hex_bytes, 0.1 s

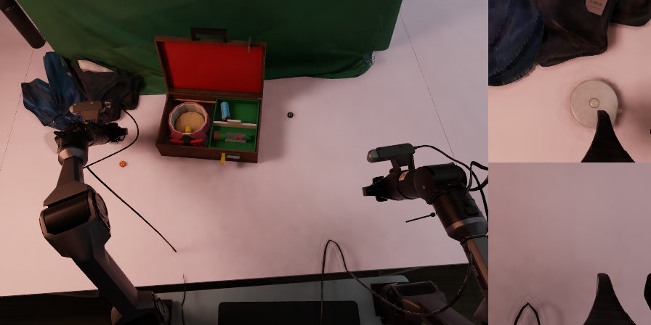R 316 738 269, -4 95 30, 99 0 15, 33. L -422 836 490, -6 84 55, 100 0 10, 35. Camera 903, -2 91 42, 100 2 0

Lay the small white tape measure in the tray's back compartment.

800800800800800800AC97F57E280D800800800A31
